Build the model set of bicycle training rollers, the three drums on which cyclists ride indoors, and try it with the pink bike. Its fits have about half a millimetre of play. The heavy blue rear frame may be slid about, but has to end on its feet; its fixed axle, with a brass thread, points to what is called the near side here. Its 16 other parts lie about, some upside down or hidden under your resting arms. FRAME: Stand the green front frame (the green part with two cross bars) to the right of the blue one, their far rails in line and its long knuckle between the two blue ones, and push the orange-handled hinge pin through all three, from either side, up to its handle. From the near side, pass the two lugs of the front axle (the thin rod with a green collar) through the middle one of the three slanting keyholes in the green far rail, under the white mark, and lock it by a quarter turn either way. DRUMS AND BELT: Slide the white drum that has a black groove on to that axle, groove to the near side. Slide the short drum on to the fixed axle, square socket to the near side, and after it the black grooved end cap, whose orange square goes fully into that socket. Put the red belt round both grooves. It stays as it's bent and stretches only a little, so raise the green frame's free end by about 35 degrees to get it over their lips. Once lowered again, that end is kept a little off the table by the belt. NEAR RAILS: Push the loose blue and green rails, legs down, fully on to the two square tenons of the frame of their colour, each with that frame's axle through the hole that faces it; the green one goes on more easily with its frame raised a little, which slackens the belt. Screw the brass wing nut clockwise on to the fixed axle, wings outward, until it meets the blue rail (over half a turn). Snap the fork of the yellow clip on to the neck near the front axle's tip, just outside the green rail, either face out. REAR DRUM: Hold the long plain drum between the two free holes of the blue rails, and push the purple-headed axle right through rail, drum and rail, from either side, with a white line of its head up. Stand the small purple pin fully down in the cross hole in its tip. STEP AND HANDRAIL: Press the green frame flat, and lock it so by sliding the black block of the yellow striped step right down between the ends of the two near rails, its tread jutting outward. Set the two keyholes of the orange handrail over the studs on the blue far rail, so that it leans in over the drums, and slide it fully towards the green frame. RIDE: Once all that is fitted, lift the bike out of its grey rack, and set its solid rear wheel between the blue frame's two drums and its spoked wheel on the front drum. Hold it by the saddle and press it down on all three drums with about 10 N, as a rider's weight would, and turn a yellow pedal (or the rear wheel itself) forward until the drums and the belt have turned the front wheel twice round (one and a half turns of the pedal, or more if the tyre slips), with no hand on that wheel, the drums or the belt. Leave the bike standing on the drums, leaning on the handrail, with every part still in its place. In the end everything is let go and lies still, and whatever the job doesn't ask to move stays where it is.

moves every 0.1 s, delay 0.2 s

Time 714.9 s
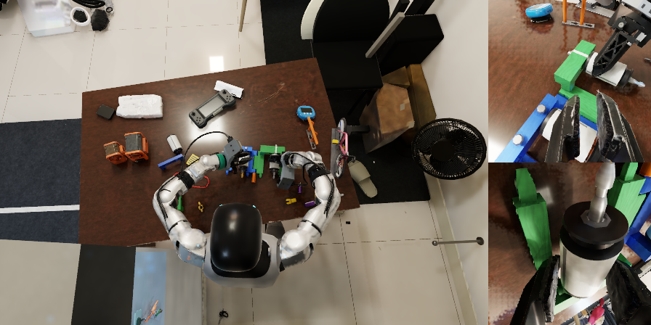C572 R524766339457585530413453510040e556705290 L496751337585547526527504404017e433712290

R502500503 L428518494503517531500e492478497
R501500502 L426514491500515530500e492480496
R501500502 L426510490498512528500e493482495
R501500502 L429505488497509526500e493484495
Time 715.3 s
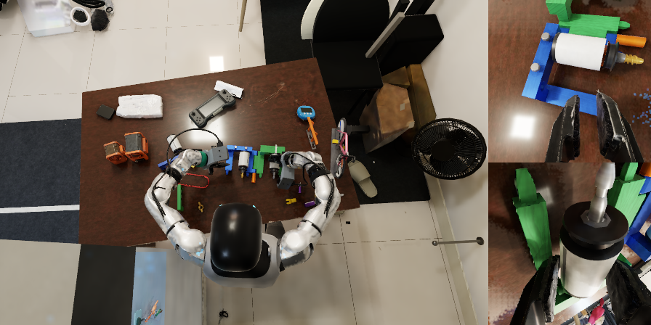C572 R524766339457585530413453510040e556705290 L472759333567574509500512401017e429705289

R502500503 L435501488496507523500e494486495
R501500502 L442498489496505520500e495489495
R501500502 L452496491496503516500e497491497
R501500502 L463495495498502512500e498493497
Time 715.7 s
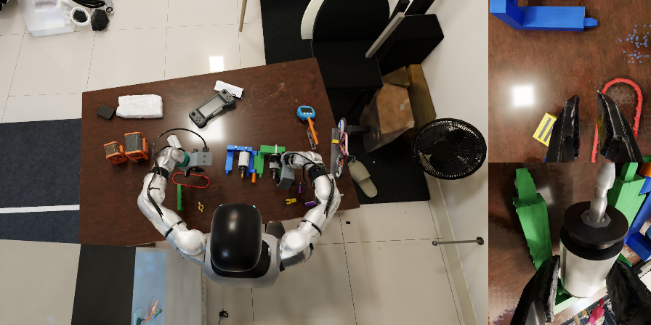C572 R524766339457585530413453510040e556705290 L450761327545589497486504401017e427700287

R502500503 L475495499499501508500e499495499
R502500503 L486495503501500505500e499497499
R501500502 L492494507503499503500
R501500502 L496494508504498501500
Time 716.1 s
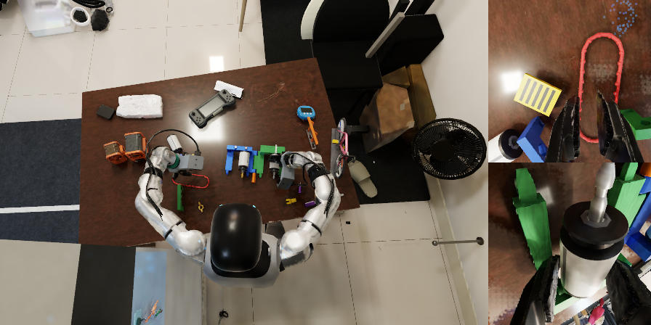C572 R524766339457585530413453510040e556705290 L441761324535593491483497401017e426698287

R500500502 L497494509504498501500
R502500503 L497494509504498501500
R501500503 L497494509504499501500
R501500502 L497494509504499500500
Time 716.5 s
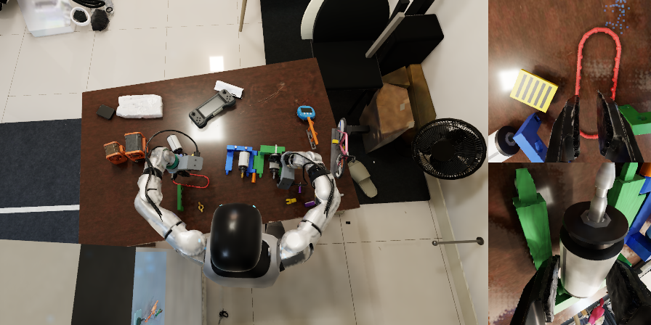C572 R524766339457585530413453510040e556705290 L441761323534593491483496401017e426698286

R501500502 L497493509504499500500
R500500502 L497494510504498501500
R501500503 L497494509503498501500
R501500502 L497494509503498501500
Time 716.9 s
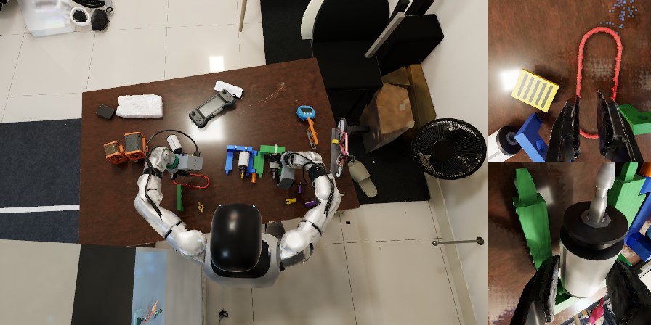C572 R524766339457585530413453510040e556705290 L441761323534593491483497402017e426698286

R501500502 L497494509504499500500
R501500502 L498494509504498500500
R502500503 L498494509504499500500
R501500503 L498494509503498501500
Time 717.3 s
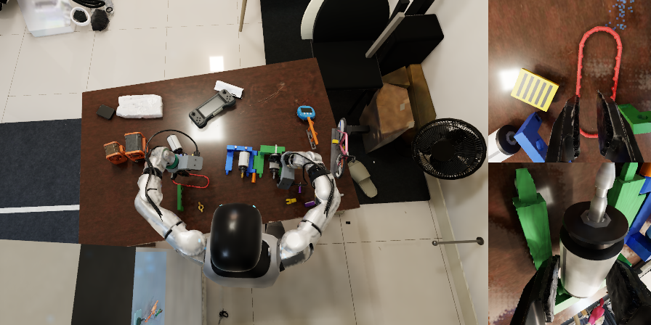C572 R524766339457585530413453510040e556705290 L440761323534594491483497402017e426698286

R501500502 L497494509503498501500
R501500502 L497498509504498501500
R500500502 L497501509504498500500
R501500502 L497503509504499500500
